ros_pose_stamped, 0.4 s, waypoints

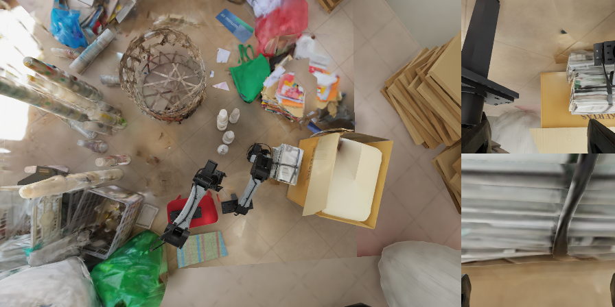R 263 -487 74, -29 -84 -46, -95 33 0, 98. L 191 -95 346, -31 -56 -77, 88 -47 -2, 67. Camera 348 -75 1300, 0 -10 -100, -14 -99 9
right_pose: {position: {x: 0.2626, y: -0.4868, z: 0.0745}, orientation: {x: 0.497, y: -0.697, z: 0.301, w: 0.421}}
right_gripper: {position: 0.0982}
left_pose: {position: {x: 0.1907, y: -0.0953, z: 0.3455}, orientation: {x: 0.805, y: 0.487, z: -0.294, w: 0.167}}
left_gripper: {position: 0.0667}

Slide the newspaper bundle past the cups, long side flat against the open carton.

right_pose: {position: {x: 0.2544, y: -0.4878, z: 0.0699}, orientation: {x: 0.489, y: -0.693, z: 0.297, w: 0.439}}
left_gripper: {position: 0.0671}
